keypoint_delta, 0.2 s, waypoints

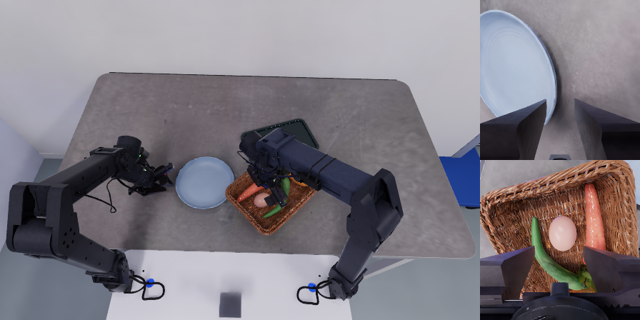R 82 754 351, 0 100 -1, -46 1 89, 59. L -223 801 393, 48 87 13, -83 50 -25, 27. Camera 858, 1 85 53, 100 -1 0

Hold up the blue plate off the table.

R500500501498500505502500497 L500500499504499503496503501
